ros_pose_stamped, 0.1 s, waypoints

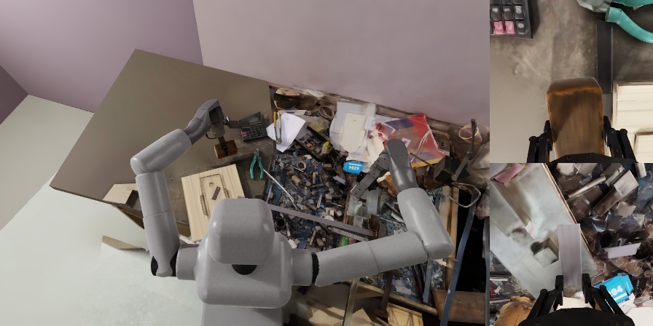R 377 -489 79, 0 0 -100, 66 75 0, 22. L 538 115 79, 5 -13 -99, -94 -35 0, 56. Camera -120 -5 1155, 48 2 -88, 5 -100 0
right_pose: {position: {x: 0.3774, y: -0.4886, z: 0.0787}, orientation: {x: 0.350, y: 0.937, z: 0.000, w: 0.001}}
right_gripper: {position: 0.0225}
left_pose: {position: {x: 0.5379, y: 0.1146, z: 0.0789}, orientation: {x: 0.820, y: -0.568, z: 0.057, w: 0.037}}
left_gripper: {position: 0.0562}

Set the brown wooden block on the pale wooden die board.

right_pose: {position: {x: 0.3780, y: -0.4890, z: 0.0809}, orientation: {x: 0.352, y: 0.936, z: 0.002, w: 0.001}}
right_gripper: {position: 0.0000}
left_pose: {position: {x: 0.5385, y: 0.1149, z: 0.0815}, orientation: {x: 0.821, y: -0.567, z: 0.058, w: 0.035}}
left_gripper: {position: 0.0158}
